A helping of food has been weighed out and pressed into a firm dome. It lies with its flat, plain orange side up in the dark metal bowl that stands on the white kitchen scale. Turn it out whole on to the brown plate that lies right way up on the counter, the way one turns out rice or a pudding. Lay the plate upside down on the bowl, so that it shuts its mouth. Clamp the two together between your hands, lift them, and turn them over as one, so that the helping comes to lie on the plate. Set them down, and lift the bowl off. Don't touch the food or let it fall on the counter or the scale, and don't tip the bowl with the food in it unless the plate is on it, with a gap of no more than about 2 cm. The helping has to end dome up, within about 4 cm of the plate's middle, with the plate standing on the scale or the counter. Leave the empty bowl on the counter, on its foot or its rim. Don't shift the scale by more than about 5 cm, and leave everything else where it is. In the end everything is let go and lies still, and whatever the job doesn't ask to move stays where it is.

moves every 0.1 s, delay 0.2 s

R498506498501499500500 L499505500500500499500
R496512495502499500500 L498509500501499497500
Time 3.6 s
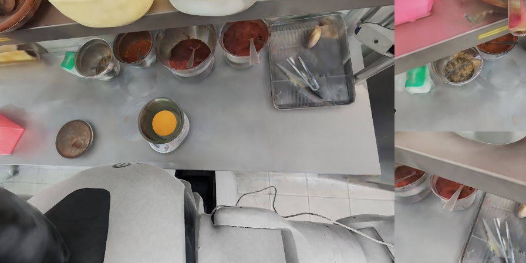C577 R564556303464527589593501537121e579605204 L344553308538530588591504459120e325602213

R491524494504497500500 L496518500501498495495
R486533494506496500500 L495526500500498493495e513520483
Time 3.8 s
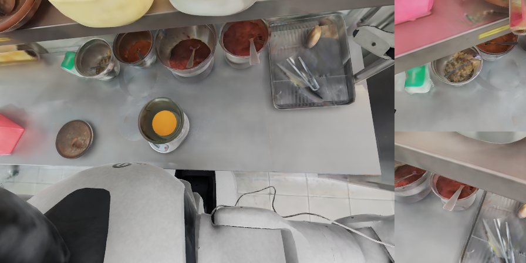C577 R563558302464526589593501538121e578606203 L344554308538529588591503460120e326603213

R479545496508494499490 L493535499500498491491e517524477
R473552497511492498490 L489542498499497489493
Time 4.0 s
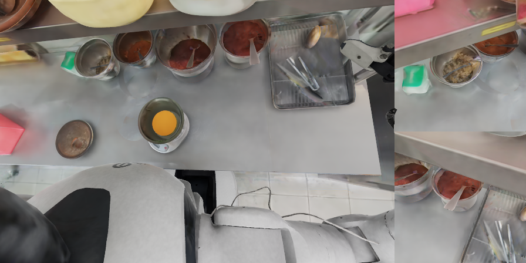C577 R561562301462523589592498540121e574612201 L343558308537526589592500461118e328607211

R466554500512489498487 L486546497498496487489
R462551503513488497492 L487547496497497487492
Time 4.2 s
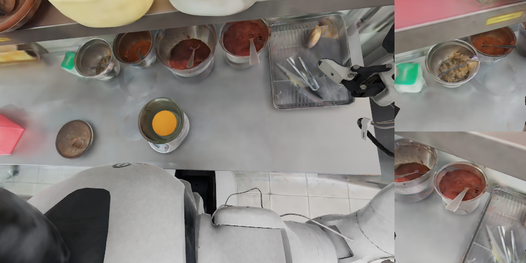C577 R557572300458517589590493544115e567621198 L341565308538524590593493463112e332612206

R459542503515487496488 L485546494496497487489e520513474
R458535501517486495492 L482545492494496487493e516506472
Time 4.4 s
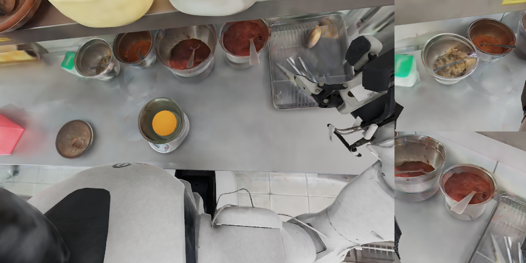C577 R548585301449509586584483551105e555633196 L338577307537521590592482466104e338619201

R459527496518485494489 L480546487492496487489
R460529490517483492492 L479543485493496487492
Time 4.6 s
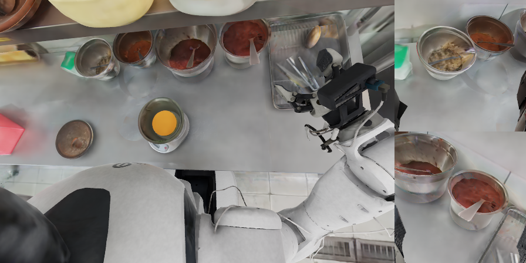C577 R542590302444502583580475555100e550636194 L335583306537521590591475468099e341621198

R455531481520479487489e535453461 L478542483492496487488
R447535472523475485493e524468476 L478541481492496487491e506492475
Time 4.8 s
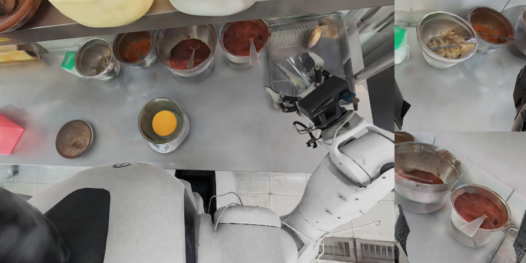C577 R537593302440495580576467556094e550634189 L331592304537523590590465472093e344622194

R443536463525471484491e517477486 L478539479491496487488e503486472
R441537456526469483494e519478493 L476542476489496487492
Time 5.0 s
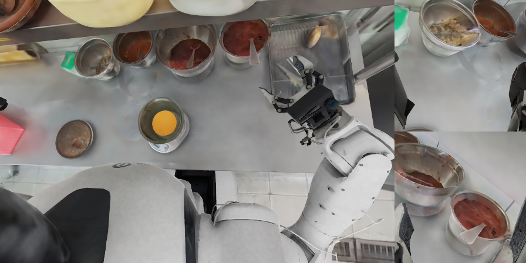C577 R533595302435492575571457556087e553629184 L327600301537524590586456476086e346622190

R442536452527468482491e525473497 L476538474490495488488
R445536449527468482493e528471502 L476536473491495488492e499483479
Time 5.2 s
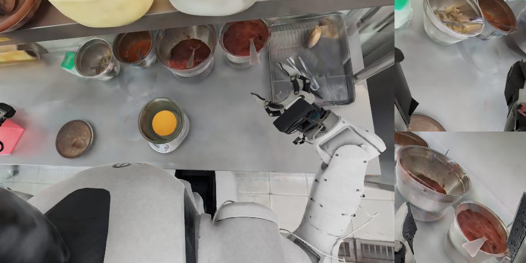C577 R527598299427489568561445557082e556626182 L322608296537527589583447482079e347620185

R452535450525470483491e525475507 L476535473490495487488e495476478
R462530458520475486494e520482510 L476539471488496488492
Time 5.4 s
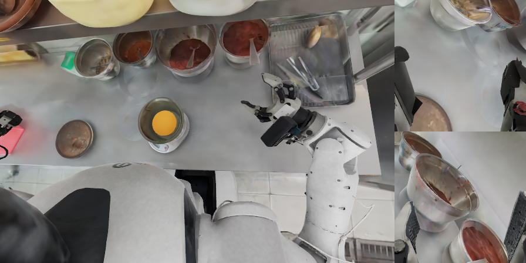C577 R519602293417487554546430555077e560622182 L318615291537529588578439488072e347618182

R472521470517481490491 L478537470489496488488
R476516474518483491494 L478535471489495488491e492478489
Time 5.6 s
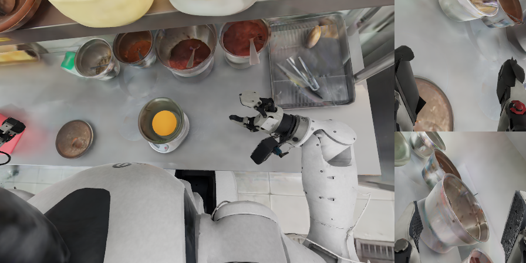C577 R509609283406490533526416548071e564618183 L313622286537532587573431495065e346614178

R477516474518484491491 L478534471489495488488e488473489
R476516473518484491494e517482515 L478537469488495489492
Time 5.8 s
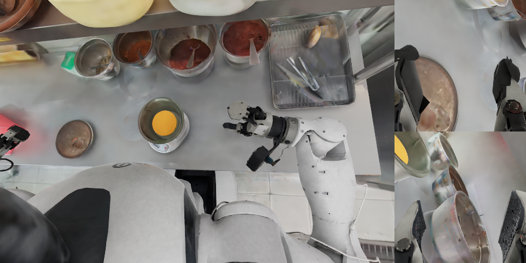C577 R504613278402494520514409539066e567616186 L308629280537535586566425502058e345611176

R477515474517484492492e519478517 L479536469489495489488
R478517474515484491494 L480532471490495489492e487481501
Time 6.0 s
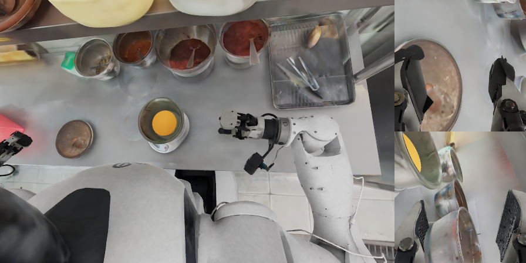C577 R499616273400499509503404527061e570614188 L304635274537539584560421510050e343607175

R482514478513486493494 L483526476491496490491e485477501
R485509482512488494500e512482515 L487525478491497492495
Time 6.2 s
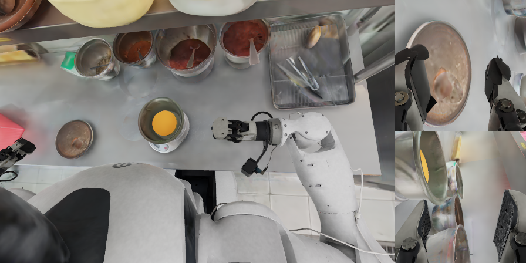C577 R494619268400505498494401515056e573610192 L300642269538542583553417518044e341604175

R490507487508492496500e512480513 L491518484493497495495
R493506490505494497500 L493512489496498497500
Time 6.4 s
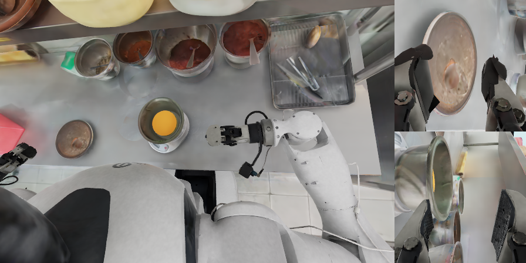C577 R491622264401511489489401505053e575608195 L296646264538544581547415524039e338600175

R497504495502497498500 L497505495e493488501
R499501498 L499502499e495488500
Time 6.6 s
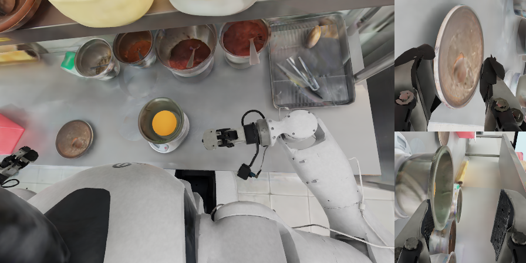C577 R489623262402514485486401499052e577604197 L295650261538547580544415529036e337599176

L501503498
L501502499
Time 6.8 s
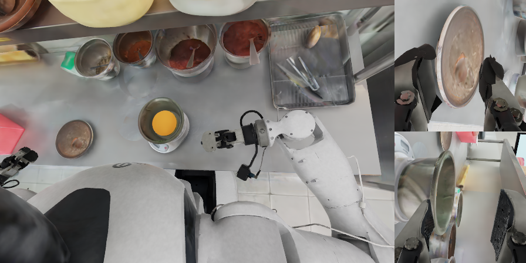C577 R489624261403516483485401497052e578603198 L294650261538547580543415529035e336597176

hold
hold
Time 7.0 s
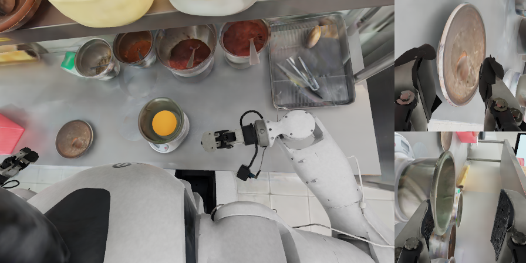C577 R489624261403516483485401497052e578603198 L294650261538547580543415530035e336597176

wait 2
L505504498499502498500
L509509497497503496500
L518518493495506493500
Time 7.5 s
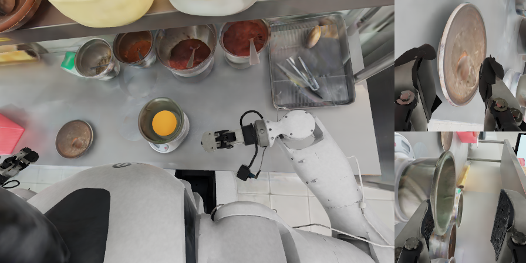C577 R489624261403516483484401497052e578603198 L294651260539547579543415530035e336597176

L526524490494509490500e488492512
L528527491494510490500e486491514
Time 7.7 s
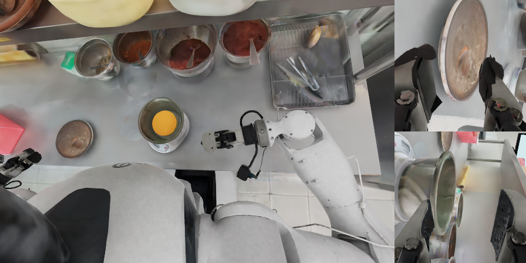C577 R489624261403516483484401497052e578603198 L297653259543548576541414531035e335596177

L529530490491510491500
L526523500494506493500
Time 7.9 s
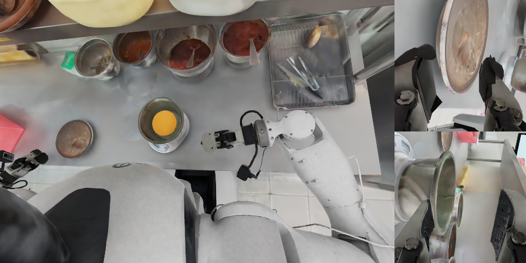C577 R489624261403516483484401497052e578603198 L304659257554547570536412531035e333595181

L522516511498503496500
L519510516e494492506
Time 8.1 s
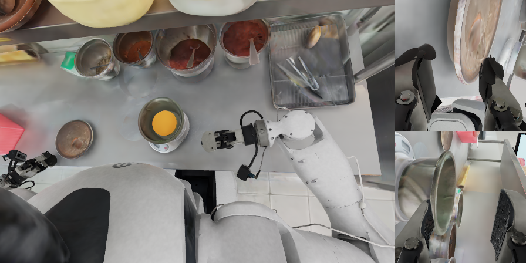C577 R489624261403516483484401497052e578603198 L308663256558548566534412534035e332595182

L517507517e492487506
L515508510
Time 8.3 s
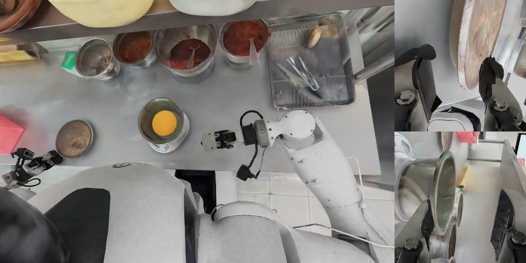C577 R489624261403516483484401497052e578603198 L312666259560547565532412534035e331596183

L513506508
L508503507
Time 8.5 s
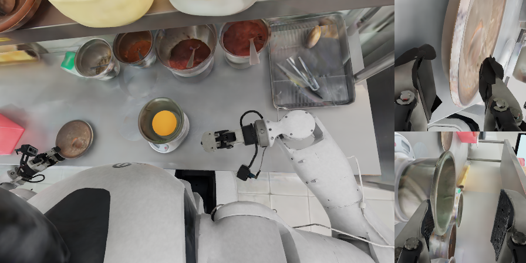C577 R489624261403516483484401497052e578603198 L315667262560547565532412534035e330593184

L506501506e496493504
L503501503499500500466e496493504
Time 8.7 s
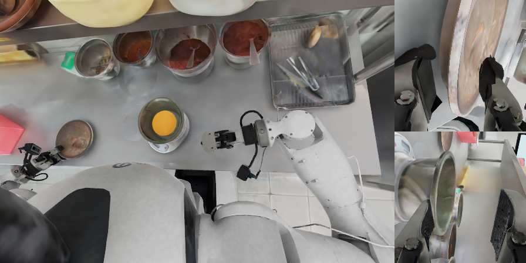C577 R489624261403516483484401497052e578603198 L317668263561547564532412534035e330593185

L503502499499501500466
L501501499500500500479
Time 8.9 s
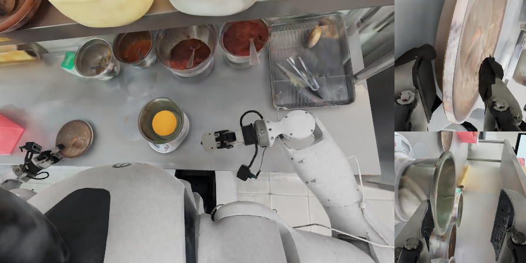C577 R489624261403516483484401497052e578603198 L318668265560547564532412534028e329592185

L500499501500500500489
L500498501501500500489
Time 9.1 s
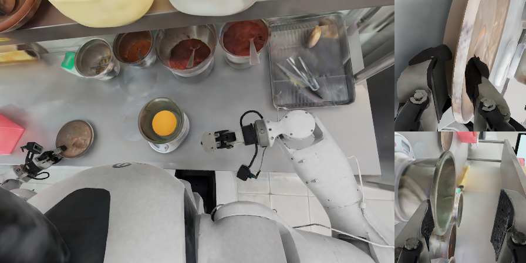C577 R489624261403516483484401497052e578603198 L318669264561548563533412535012e329591185

L500498502501500500489
L500498502
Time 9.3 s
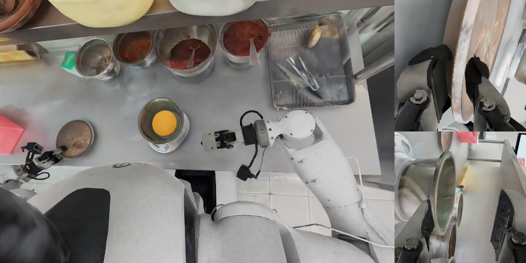C577 R489624261403516483484401497052e578603198 L318669264561548563533412535012e329591185

L500498501
L500499501
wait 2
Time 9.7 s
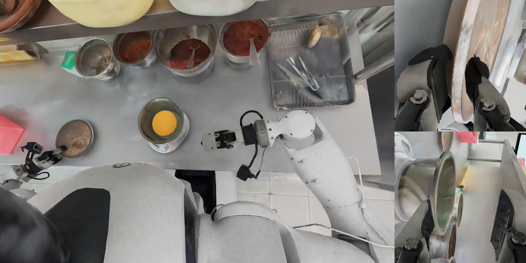C577 R489624261403516483484401497052e578603198 L319669264561547564533412534012e329591185

L500498500
L500495501
L499489504503497500490
L499485506506494500490
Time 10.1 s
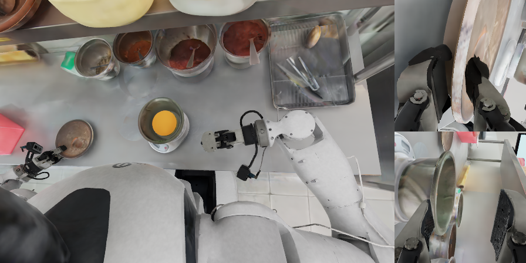C577 R489624261403516483484401497052e578603198 L319668264561547564533412534012e329591185

L500480507509491500490
L500475509510490501490e511492479
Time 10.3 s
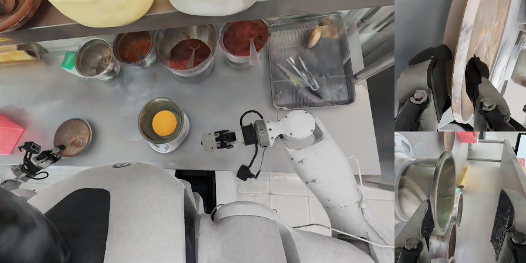C577 R489624261403516483484401497052e578603198 L318666265559546567532411533012e330591183

L500469511513487501490e516494475
L500465513516485501490
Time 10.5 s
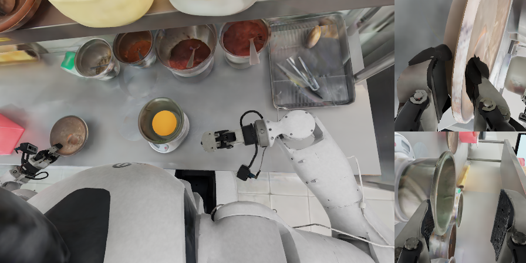C577 R489624261403516483484401497052e578603198 L318662267554541574530409529012e332590179

L501462513517484501490
L501460514518483502490
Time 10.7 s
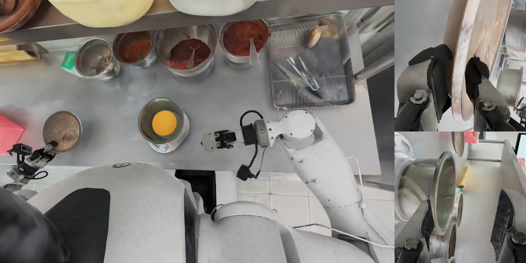C577 R489624261403516483484401497052e578603198 L318656270546534582528407523012e335589174

L501458514519483502490
L502457513519483502490
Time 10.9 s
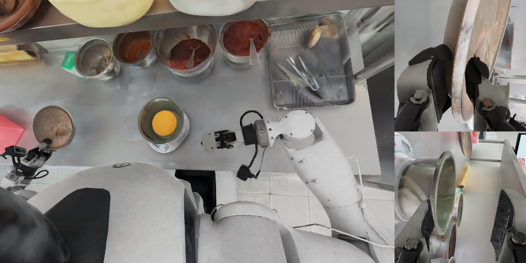C577 R489624261403516483484401497052e578603198 L317648273534523591526405515012e341590168

L502455513519483502490e539525482
L503453512520483502490e541530487
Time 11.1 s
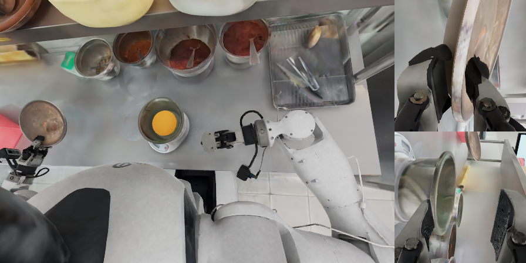C577 R489624261403516483484401497052e578603198 L317640275522512597526404506012e347592163

L502451511521483503490
L504450510521484504490
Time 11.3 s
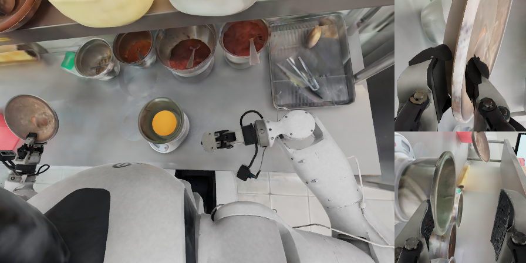C577 R489624261403516483484401497052e578603198 L317632277509499600527404497012e354597159

L506450508521485504490
L508450507521485505490
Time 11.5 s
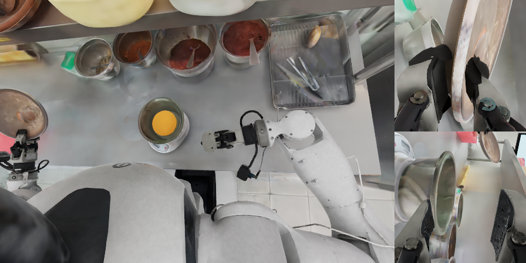C577 R489624261403516483484401497052e578603198 L317622279497485599531406487012e362602157

L509450504521486506490e539541517
L510450503521487506490e538543524
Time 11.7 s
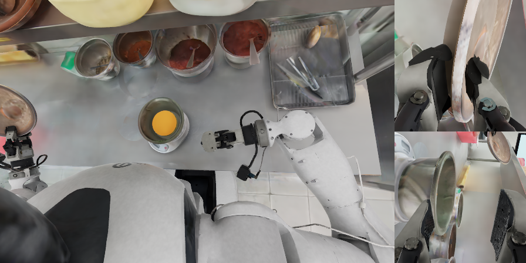C577 R489624261403516483484401497052e578603198 L318613281486471595536409478012e369609158

L510451500522487508490
L513451498522487510490
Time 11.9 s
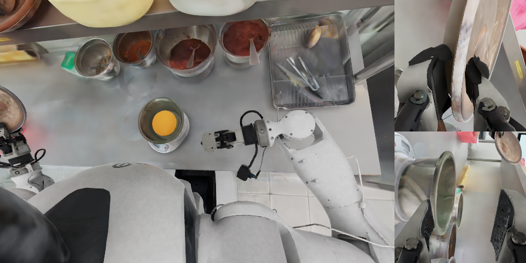C577 R489624261403516483484401497052e578603198 L319603281478458588543415470012e377617161

L518455497521489511490
L520457495521491513490
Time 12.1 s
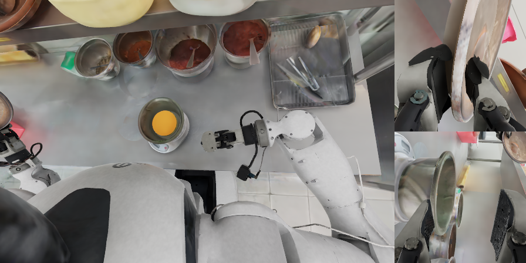C577 R489624261403516483484401497052e578603198 L321594281473444578552423462012e383624167

L525462495520492514490
L528465494519492515490
